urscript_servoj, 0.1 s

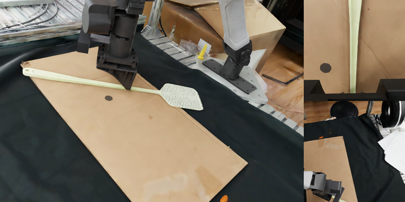R joints -19 127 100 -61 1 19, 372 -114 32, 2 -3 -100, -61 -79 1, 31. Camera 797 283 445, -64 -46 -62, -70 67 23
servoj([-0.3259, 2.2193, 1.7432, -1.0694, 0.0186, 0.3322])
rq_move(147)

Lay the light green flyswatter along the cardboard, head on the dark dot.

servoj([-0.3292, 2.2576, 1.7383, -1.0571, 0.0159, 0.3465])
rq_move(148)
